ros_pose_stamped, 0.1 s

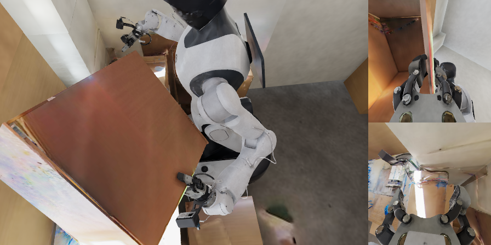R 437 -421 589, 81 23 -53, 9 -95 -29, 120. L 164 477 866, 57 -24 78, -79 8 60, 10. Camera 160 665 1556, -4 -48 -88, -100 9 0
right_pose: {position: {x: 0.4368, y: -0.4214, z: 0.5890}, orientation: {x: -0.874, y: 0.031, z: -0.461, w: 0.150}}
right_gripper: {position: 0.1202}
left_pose: {position: {x: 0.1644, y: 0.4767, z: 0.8665}, orientation: {x: 0.292, y: 0.151, z: 0.611, w: 0.720}}
left_gripper: {position: 0.0096}

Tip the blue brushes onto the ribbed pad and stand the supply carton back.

right_pose: {position: {x: 0.4368, y: -0.4214, z: 0.5890}, orientation: {x: -0.874, y: 0.030, z: -0.461, w: 0.150}}
left_pose: {position: {x: 0.1123, y: 0.5274, z: 0.8633}, orientation: {x: 0.302, y: 0.226, z: 0.639, w: 0.670}}
left_gripper: {position: 0.0000}
